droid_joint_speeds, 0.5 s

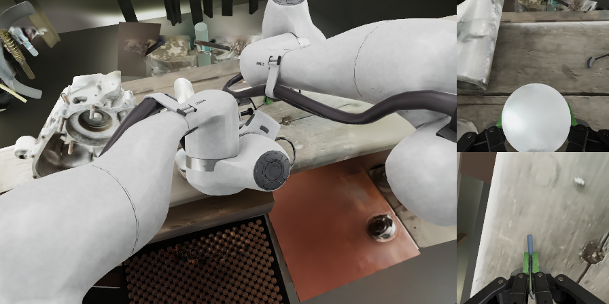R joints 15 54 -12 -78 13 131 76, 727 -280 14, 0 0 -100, -97 -26 0, 6. L joints -18 53 -27 -90 93 143 -102, 630 -118 41, 64 -3 -77, -5 -100 0, 70. Camera 255 29 759, 42 -16 -89, -35 -94 0

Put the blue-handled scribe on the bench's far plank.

[0.00, 0.01, 0.01, 0.02, -0.01, 0.00, 0.01, 0.95, 0.00, 0.00, 0.01, 0.00, 0.00, 0.00, 0.00, 0.60]
